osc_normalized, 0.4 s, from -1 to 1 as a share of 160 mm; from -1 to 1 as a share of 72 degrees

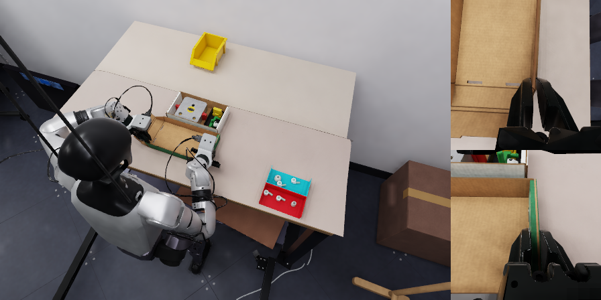R 325 -110 19, 78 2 -63, 3 -100 0, 9. L 264 116 54, 5 -54 -84, -100 -9 0, 7. Camera -145 -360 937, 46 19 -86, 38 -92 0

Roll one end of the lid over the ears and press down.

[0.007, -0.008, 0.005, -0.004, -0.003, -0.003, 1.00, -0.098, 0.130, 0.025, -0.077, -0.035, 0.405, 1.00]
